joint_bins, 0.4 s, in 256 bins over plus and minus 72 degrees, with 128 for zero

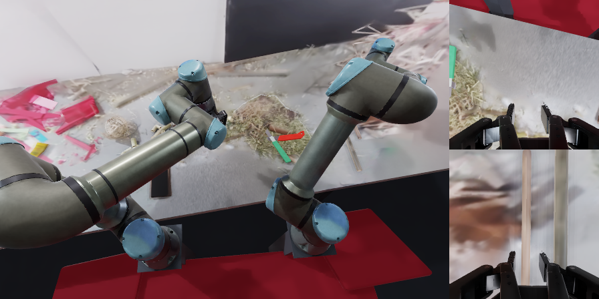R joints 50 -54 83 -116 -93 -39, 593 -636 53, -8 1 -100, 1 100 0, 37. L joints 45 -98 117 -113 -99 -67, 365 52 207, -7 -14 -99, -37 92 -11, 41. Camera -137 38 982, 49 -3 -87, -8 -100 -2

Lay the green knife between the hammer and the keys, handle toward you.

122 105 146 133 128 122 105 116 149 118 114 128 111 122
